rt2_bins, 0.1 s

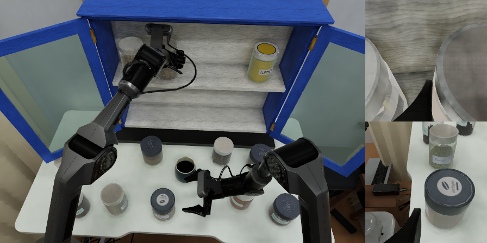R 235 -2 159, 2 88 -48, 100 -2 0, 99. L 577 83 458, 82 -9 -56, -10 -99 1, 80. Camera -90 4 965, 62 2 -79, 4 -100 0

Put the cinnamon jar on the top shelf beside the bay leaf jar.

0 128 128 128 128 128 128 1 128 128 128 128 128 128 76
